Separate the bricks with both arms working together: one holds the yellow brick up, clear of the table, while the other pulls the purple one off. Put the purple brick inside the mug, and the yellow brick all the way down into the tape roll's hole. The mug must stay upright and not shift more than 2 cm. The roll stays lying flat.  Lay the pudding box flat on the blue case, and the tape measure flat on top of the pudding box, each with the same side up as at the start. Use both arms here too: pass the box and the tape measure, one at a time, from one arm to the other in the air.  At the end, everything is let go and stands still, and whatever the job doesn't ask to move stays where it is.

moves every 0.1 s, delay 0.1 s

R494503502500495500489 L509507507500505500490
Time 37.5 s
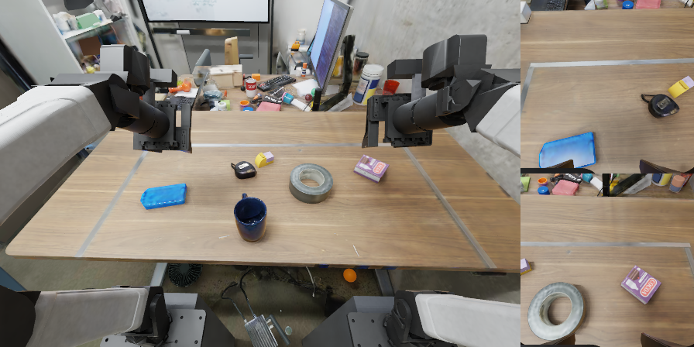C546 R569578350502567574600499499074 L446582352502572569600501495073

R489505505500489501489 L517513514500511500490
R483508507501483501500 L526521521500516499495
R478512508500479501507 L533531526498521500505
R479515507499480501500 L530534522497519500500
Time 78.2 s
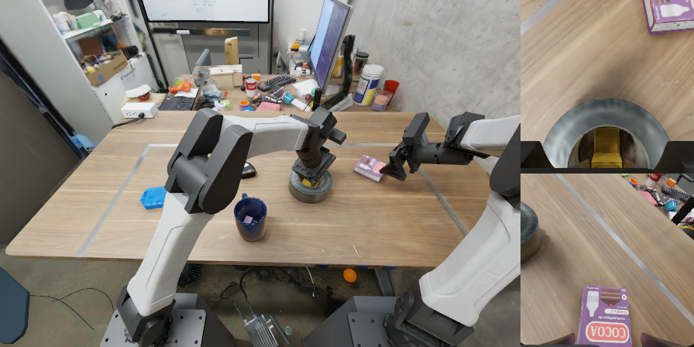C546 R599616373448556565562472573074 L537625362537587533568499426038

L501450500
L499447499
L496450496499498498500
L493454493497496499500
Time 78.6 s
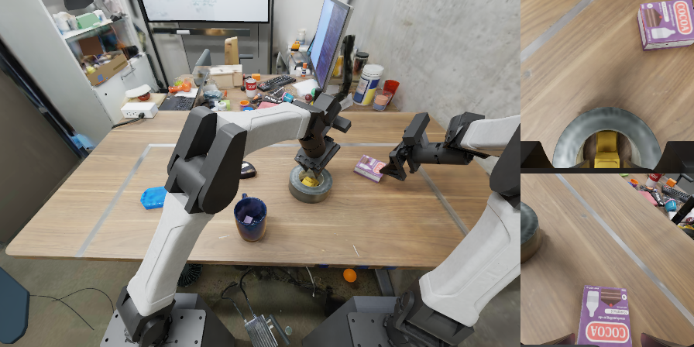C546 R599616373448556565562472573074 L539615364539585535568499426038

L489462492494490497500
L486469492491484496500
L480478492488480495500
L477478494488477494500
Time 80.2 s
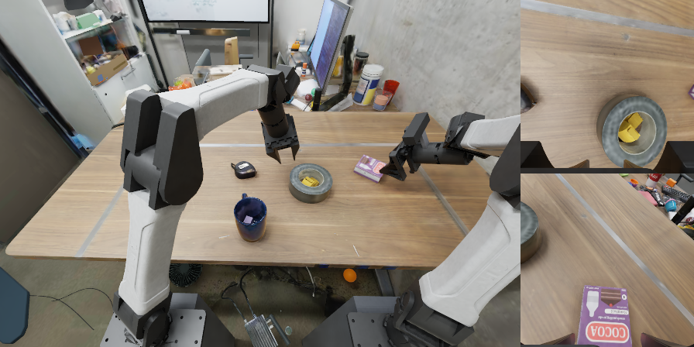C546 R599616373448556565562472573074 L517601363527591531595470504038

L475481487488476491500
L476481487489476491500
L476482486489476491500
L477484486489477491500
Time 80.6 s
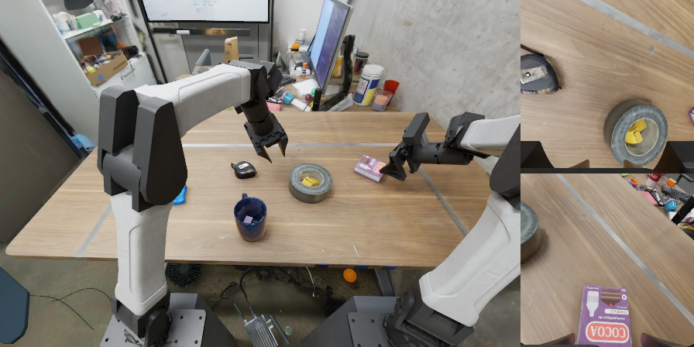C546 R599616373448556565562472573074 L509599363525592529589466530038

L484485488491483493500
L486487489492484493500
L488488489493485494500
L487488488493486494500
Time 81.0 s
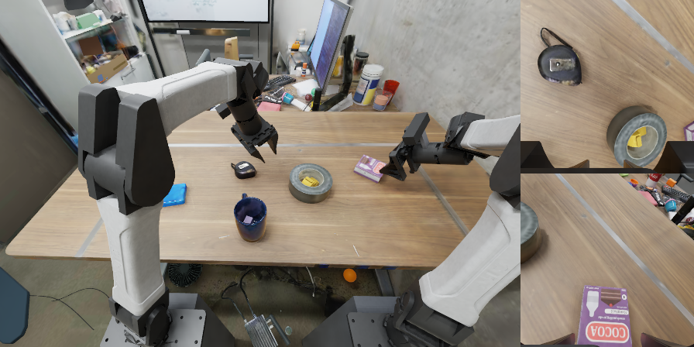C546 R599616373448556565562472573074 L504598362524593527580465549038

L490487490495489495500
L490488491494488494500
L491490490493486494500
L490492489493486494500
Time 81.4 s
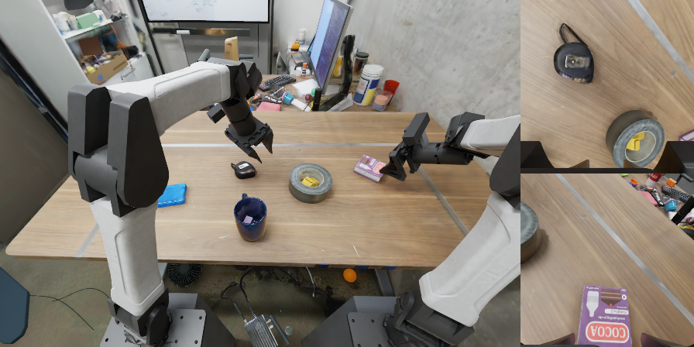C546 R599616373448556565562472573074 L501597362523594526572465560038

L491493490493484494500
L493493491493483494500
L496491492495488494500
L497490492497492495500
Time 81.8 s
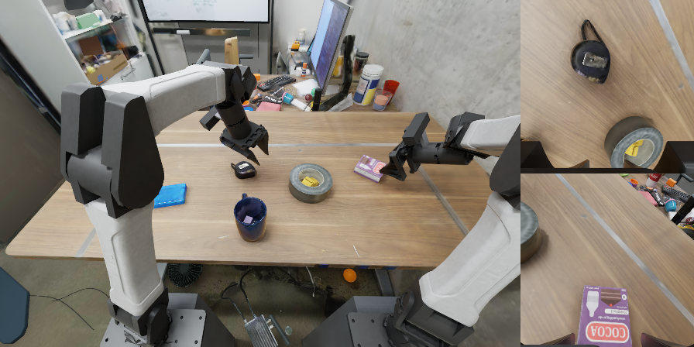C546 R599616373448556565562472573074 L499599362522595523560468574038

L498489492498496496500
L498488493499498496500
L498488493500499497500
L498488493500499497500
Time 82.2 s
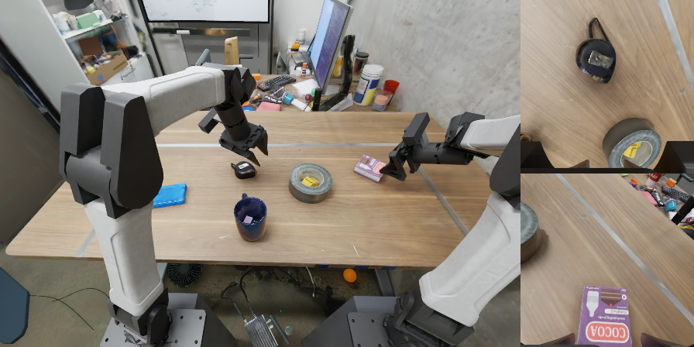C546 R599616373448556565562472573074 L499599362522595523557469576038

L498488493500499497500
L498488493
L498488493
L498488493
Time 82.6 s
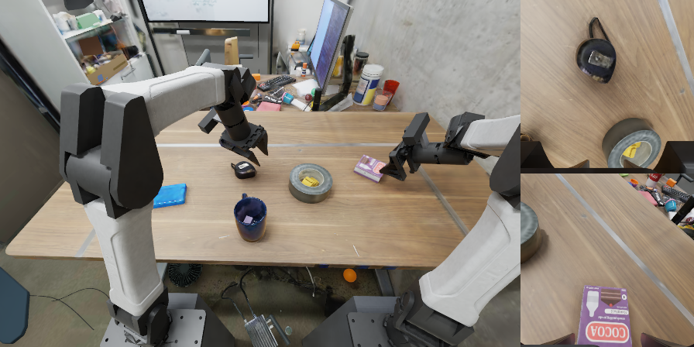C546 R599616373448556565562472573074 L499599361522595523557468576038

L498490494
L498494495
L498500496
L499504497
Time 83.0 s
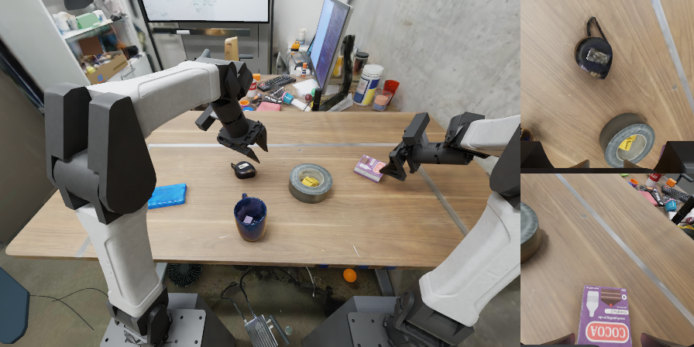C546 R599616373448556565562472573074 L499595361525594525556465576038

L499504497
L499503497
L499503498
L499503498
L499503498
L499503498
L499503498
L499503498
L499503498
L499503498
L499503499
L499502499
L499502499
L499502499
R497502500 L499502499
R495504501
R493506502500501501500
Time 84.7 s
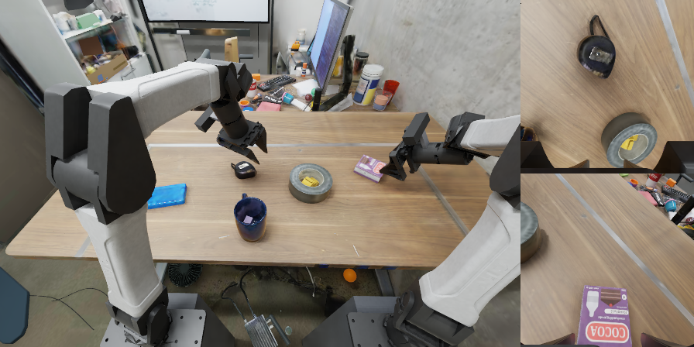C546 R599616373448556565562472573074 L499596360525594523556467576038

R493507501
R492510500
R489513499497500501500
R487515499497500501500
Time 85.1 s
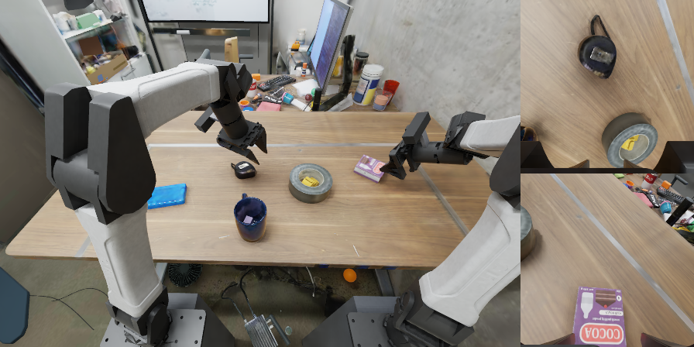C546 R600616375450554567563470572074 L499596360524594523556467576038

R486516499497500501500
R488518499496501501500
R489518499496501501500
R490518500496501501500
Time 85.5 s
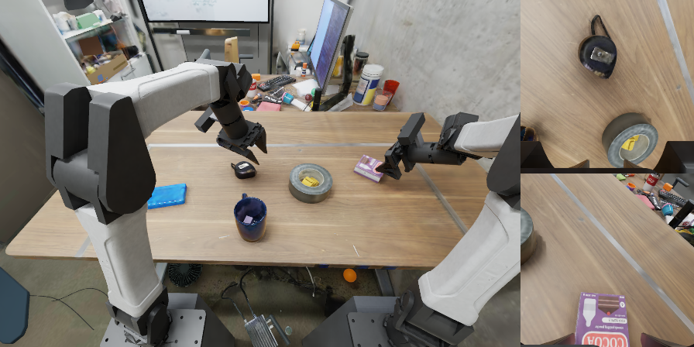C546 R597617376449554567563470572074 L499596360524594523556467576038

R491518499496501500500
R491518499496501500500
R490518499496501500500
R490519499496501500500
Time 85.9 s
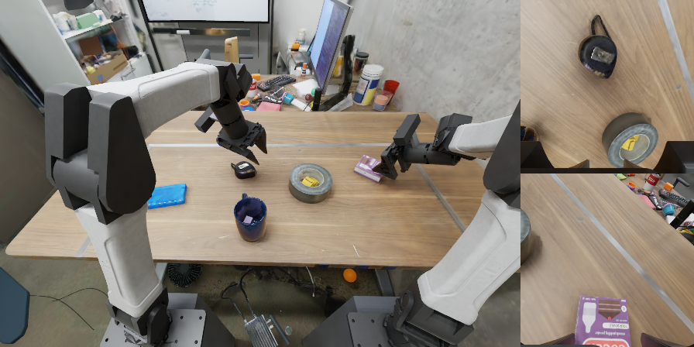C546 R596619377449554567563470572074 L499596360524594523556467576038

R491518498496501500500
R492516497496501500500
R494514496496501501500
R495513495496501501500
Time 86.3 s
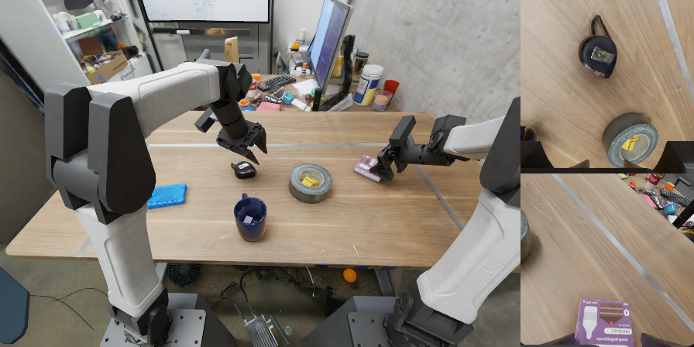C546 R595620378449554567562470572074 L499596360524594523556467576038

R495513495496501501500
R495512495496501500500
R495512495496501500500
R495512494496501500500
R495511494496501500500
R494511494496501500500
R494511494496501500500
R494511494496501500500
R494511494497501500500
R494511494497501501500
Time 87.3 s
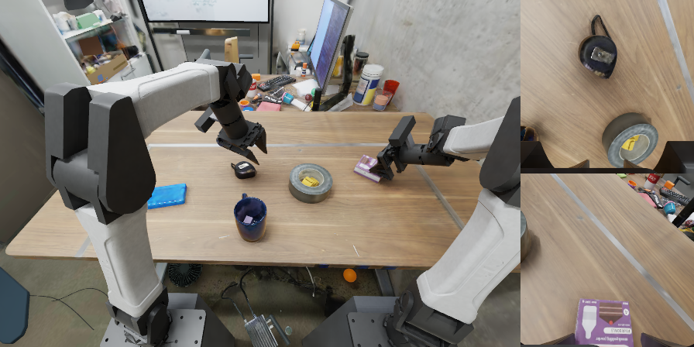C546 R595621378449554567563470572074 L499596360524594523556467576038

R495509495497500501500
R497505498
R498504498
R498504498
R498504499
R498504498
R498504499
R498504498
R498504498
R498504498
R498504498
R498504499
R499504501
R501504503
R503503505
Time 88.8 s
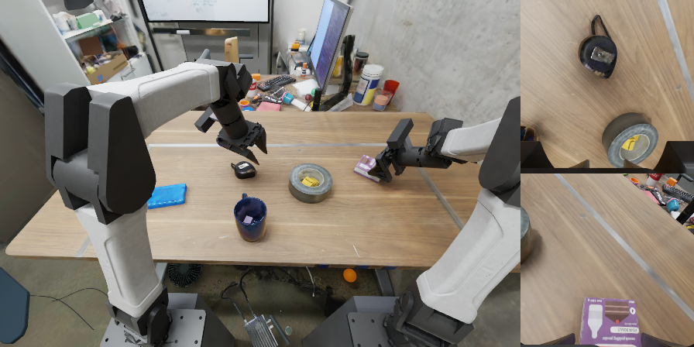C546 R594623377449555566563472572074 L499596360524594523556467576038

R505501507498500500500
R505497508496500502500
R505496506494500504500
R504497503492500506500
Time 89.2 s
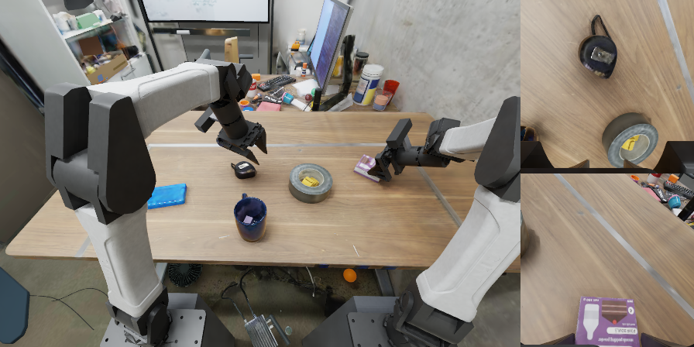C546 R595624379448556565564474573074 L499596360524594523556467576038

R502499501490500508500
R500501499489500509500
R500501498489500510500
R500502496489500511500
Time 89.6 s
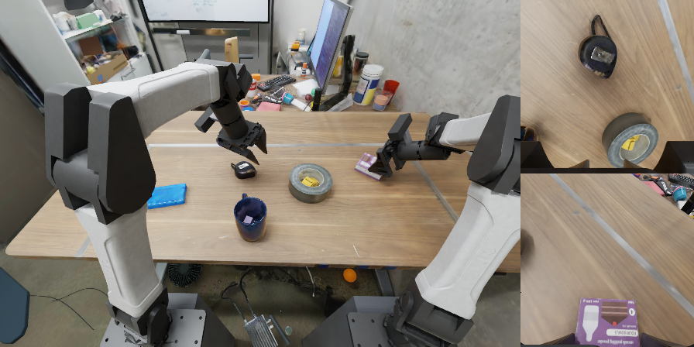C546 R596624382446558560564483575074 L499596360524594523556467576038

R500503496489500512500
R499505495491500511500
R498506494492500510500
R498505493494500508500
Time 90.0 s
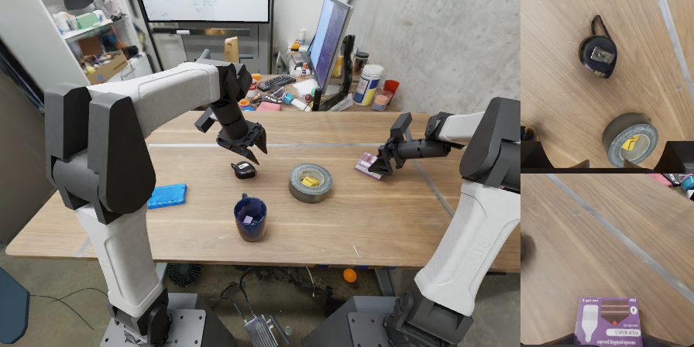C546 R597627382441559555565495576074 L499596360524594523556467576038

R497503494496500506500
R496503493497500505500
R496501494498500505500
R496501494498500505500
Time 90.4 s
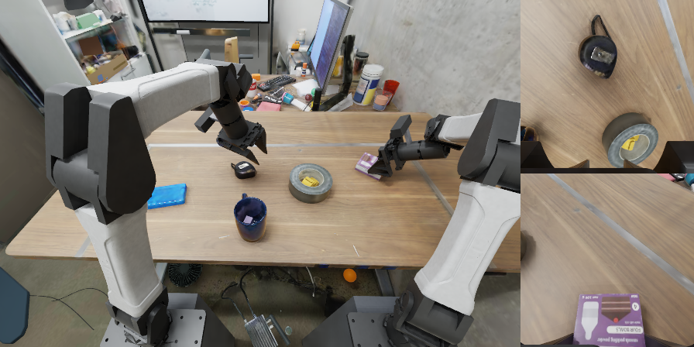C546 R597628382440559554566497576074 L499596360524594523556467576038

R496501494498500505500
R496502494498500505500
R496501494498500505500
R496502494497500504500
R496502494497500504500
R496502494497500504500
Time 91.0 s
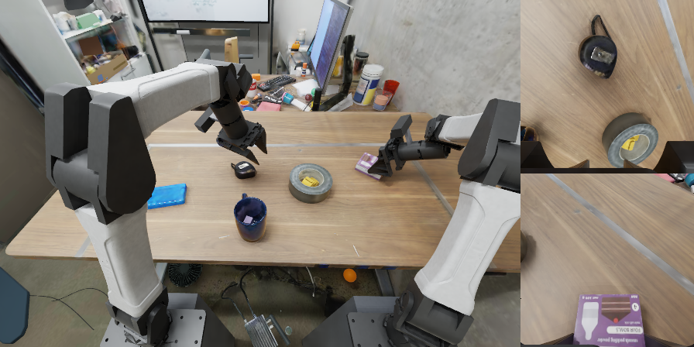C546 R597628382440559554565498576074 L499596360524594523556467576038

R496502494497500504500
R496502494497500504500
R496502494497500504500
R497502495498500503500
R498501496
R499501498
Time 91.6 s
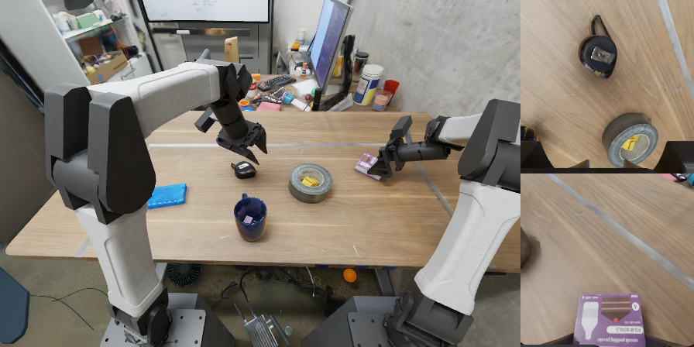C546 R596628381438558553565500576074 L499596360524594523556467576038

R499501498
R500501498
R500501498
R499501498
R500501498
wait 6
R500501499499500500460 L500500500500500500536
R500501499499500500460 L500500500500500500536
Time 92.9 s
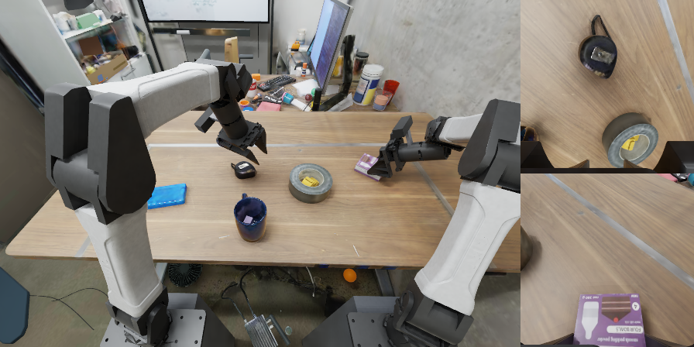C546 R596628381438558553565501576070 L499596360524594523556467576044

R500501499500500500460 L500500500500500500524
R500501500500500500460
R500501500500500500460
hold
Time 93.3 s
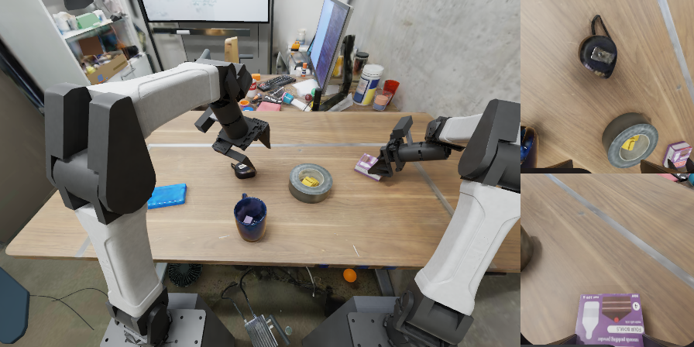C546 R596628381438558553565502576065 L499596360524594523556467576075

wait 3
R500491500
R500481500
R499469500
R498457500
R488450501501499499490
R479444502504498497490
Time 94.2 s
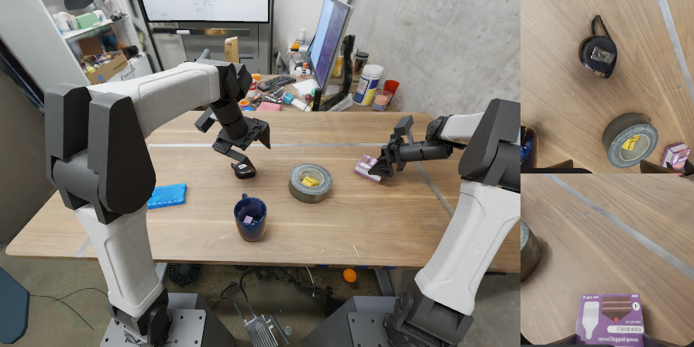C546 R594626378435558549565509575065 L499596360524594523556467576074

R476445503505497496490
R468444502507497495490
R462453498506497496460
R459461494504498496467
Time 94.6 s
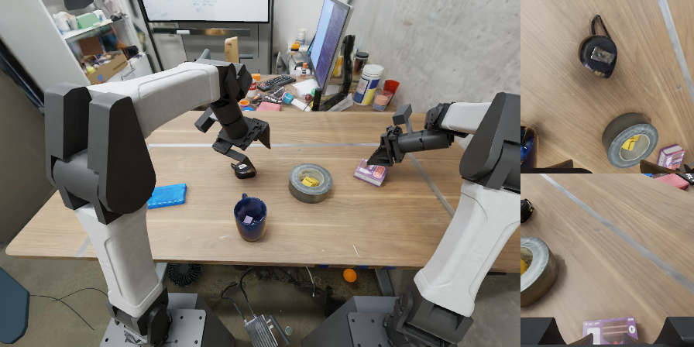C546 R587617377434558548563509577022 L499596360524594523556467576074

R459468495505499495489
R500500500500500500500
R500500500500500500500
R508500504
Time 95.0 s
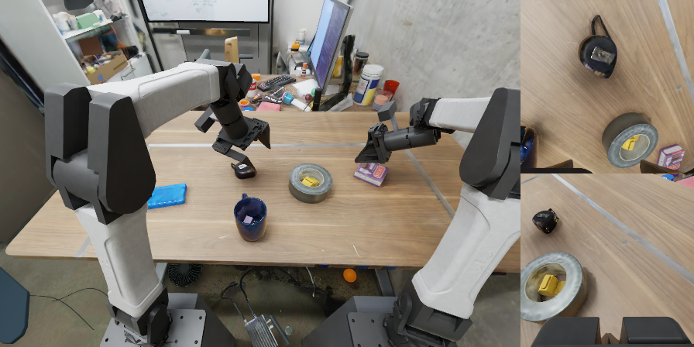C546 R576614373430558543561516578000 L499596360524594523556467576074

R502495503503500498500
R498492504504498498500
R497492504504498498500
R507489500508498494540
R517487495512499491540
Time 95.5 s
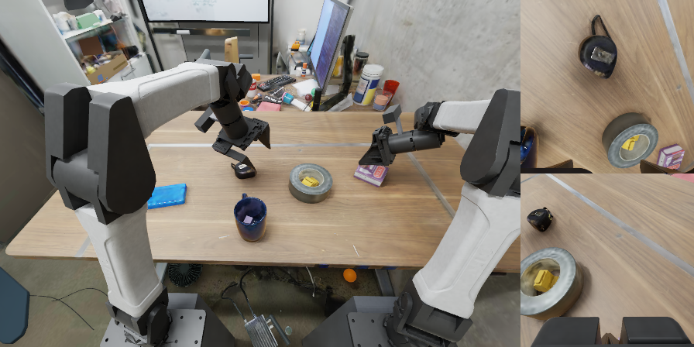C546 R577615372431558543562517577007 L499596360524594523556467576074

R529482492518498487540
R539472496524498483540
R537466505526498482527
R533470510526497482518
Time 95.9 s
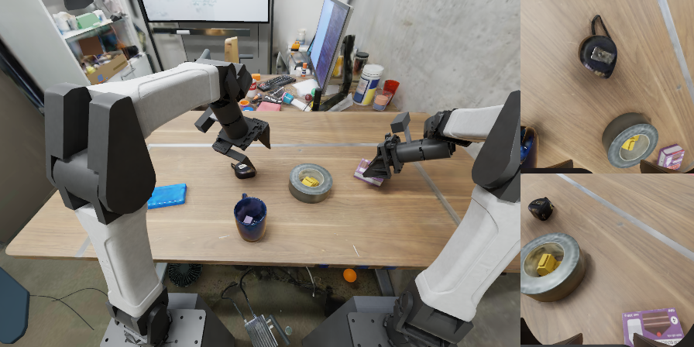C546 R585616365434558548564509576075 L499596360524594523556467576074

R527478511523496483500
R525484511520496484500
R524484510519496485500
R523481511518497485500
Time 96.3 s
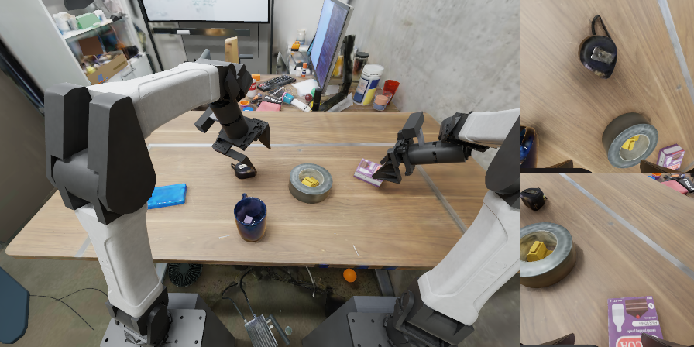C546 R591616365438558553563497578074 L499596360524594523556467576074

R517479512517497487500
R514479513517497487500
R513481513517497487500
R514482513518497486500
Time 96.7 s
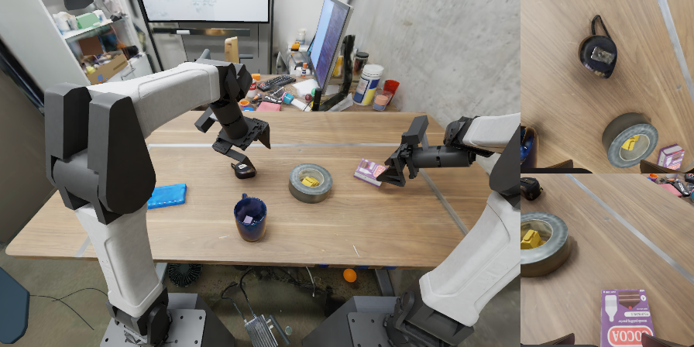C546 R593618365440558555562490578074 L499596360524594523556467576074

R515483514518497486500
R515481514517498486500
R513478515516498488500
R511475515514498489500
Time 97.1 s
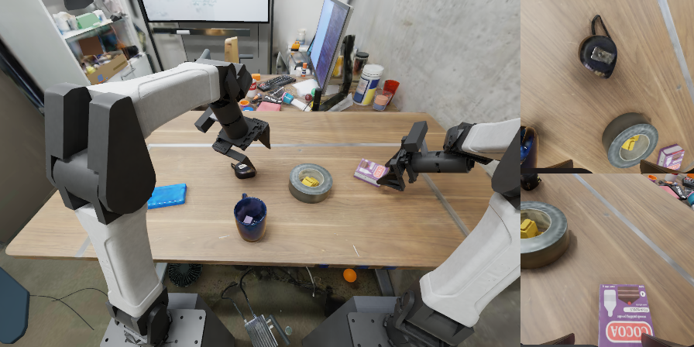C546 R594620364441557557561484578074 L499596360524594523556467576074

R511474514513498490500
R510474513512498490500
R509474513512499490500
R509475513512499491500
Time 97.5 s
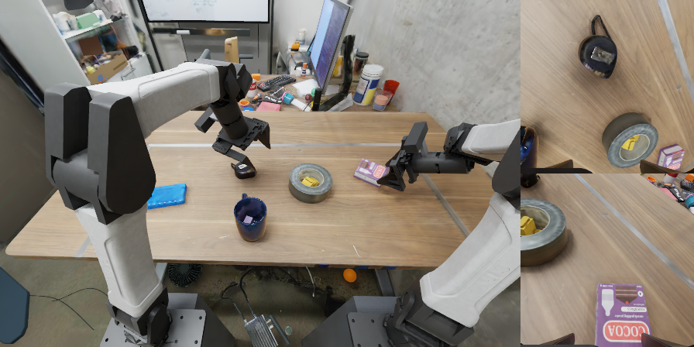C546 R595620365442557558560482578074 L499596360524594523556467576074

R509475512512499491500
R508475511511499491500
R508476510510499492500
R508476511510499492500
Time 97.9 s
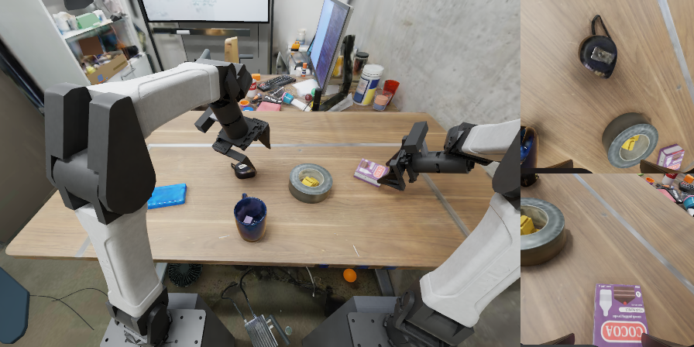C546 R595620365442556559560480578074 L499596360524594523556467576074

R508476511510499492500
R508476511510499492500
R508476511510499492500
R508476511510499492500
R507478510509499492500
R506484508507499494500
R505492506504500496500
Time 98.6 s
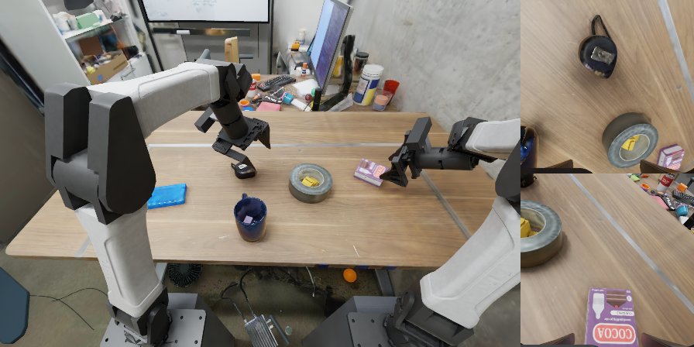C546 R596615367444555562558473577074 L499596360524594523556467576074

R503498504502500497500
R503499503
R503499502
R502500502
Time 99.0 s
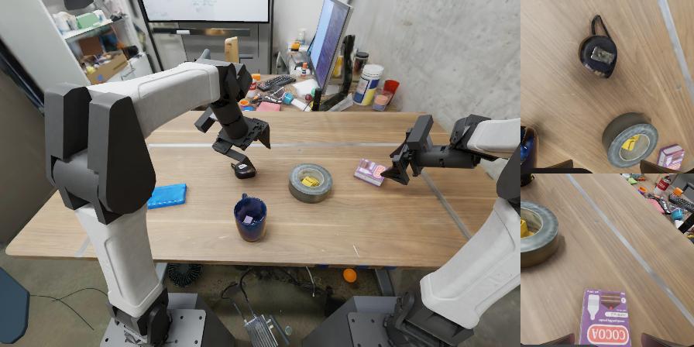C546 R597614368445554563558470576074 L499596360524594523556467576074

R502500501
R502500501
R502500501
R502500501
R500502502
R498504504
R496506505
R496508504
R494510503
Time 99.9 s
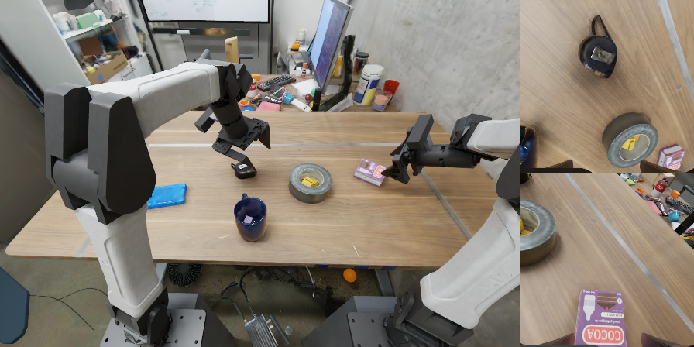C546 R597614369446554565557467575074 L499596360524594523556467576074

R492512503497500500500
R491514504496500501500
R491515504496501501500
R492517503496501501500
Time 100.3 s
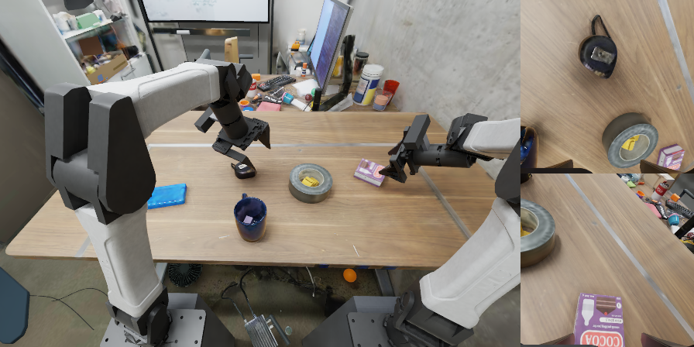C546 R595613371445553565555465576074 L499596360524594523556467576074

R492520503495501501500
R492521502494501501500
R492522503494502501500
R492525503494502502500
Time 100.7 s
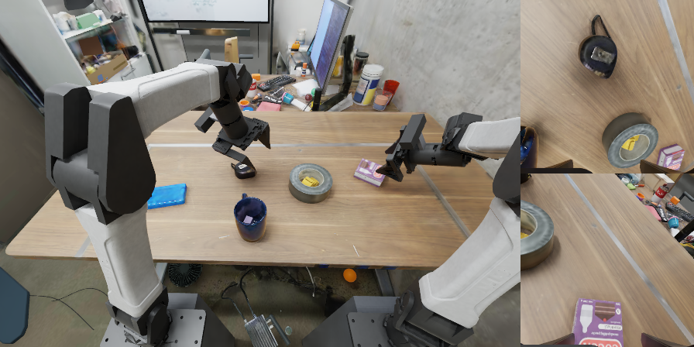C546 R594614372445552565555464575074 L499596360524594523556467576074

R492527502493502502500
R492527502493502502500
R492527502493502502500
R493526500493502502500
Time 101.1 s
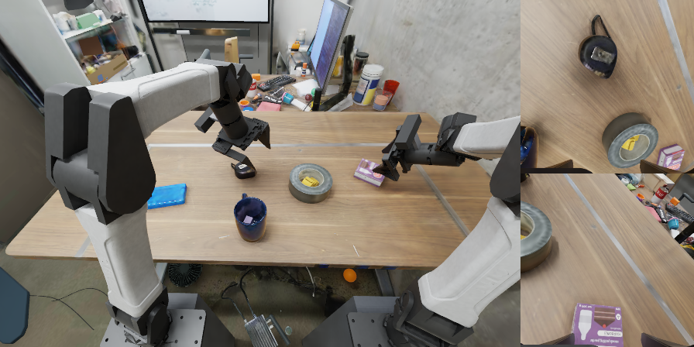C546 R592615374445552565555463575074 L499596360524594523556467576074

R495525499493502502500
R497524498493502502500
R497524497493502502500
R497524496492501502500
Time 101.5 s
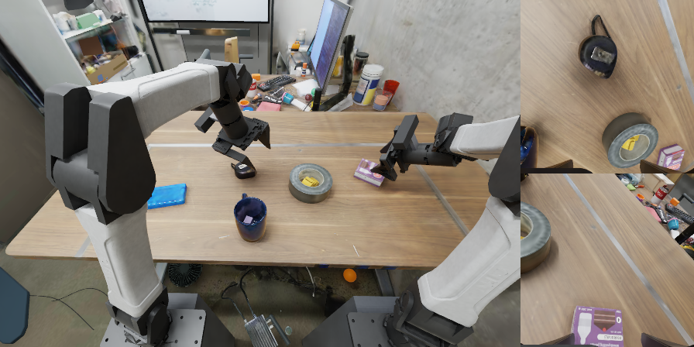C546 R592615374445552566555463575074 L499596360524594523556467576074

R497524496492501502500
R497524496492501502500
R497523496492501502500
R497522496492502502500
